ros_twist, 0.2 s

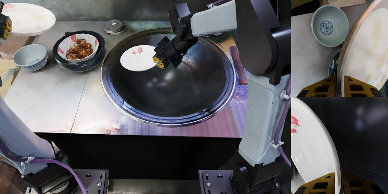R 425 -23 53, 29 46 -84, -48 -69 -55, 5. L 376 434 228, 54 11 -83, 83 -24 51, 5. Camera -105 13 559, 59 2 -81, 1 -100 -2

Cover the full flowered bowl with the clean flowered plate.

right_twist: {linear: {x: 0.006, y: 0.100, z: 0.102}, angular: {x: 0.06, y: -0.04, z: -0.06}}
right_gripper: {position: 0.000}
left_twist: {linear: {x: -0.044, y: 0.002, z: 0.011}, angular: {x: -0.38, y: -0.03, z: 0.09}}
left_gripper: {position: 0.000}
